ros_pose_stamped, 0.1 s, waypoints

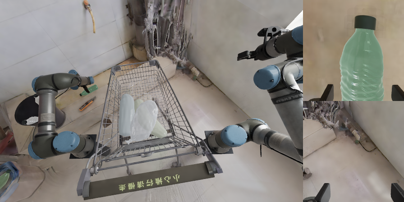R 372 -544 842, 49 -1 -87, -3 -100 0, 87. L 689 731 51, -5 -3 -100, 83 55 -6, 84. Camera -149 -21 1429, 44 0 -90, -3 -100 -2
right_pose: {position: {x: 0.3720, y: -0.5435, z: 0.8423}, orientation: {x: 0.968, y: -0.016, z: 0.251, w: 0.004}}
right_gripper: {position: 0.0873}
left_pose: {position: {x: 0.6895, y: 0.7310, z: 0.0509}, orientation: {x: -0.474, y: -0.880, z: 0.025, w: 0.014}}
left_gripper: {position: 0.0838}

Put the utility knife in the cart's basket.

right_gripper: {position: 0.0874}
left_pose: {position: {x: 0.6895, y: 0.7310, z: 0.0809}, orientation: {x: -0.473, y: -0.880, z: 0.023, w: 0.011}}
left_gripper: {position: 0.0837}
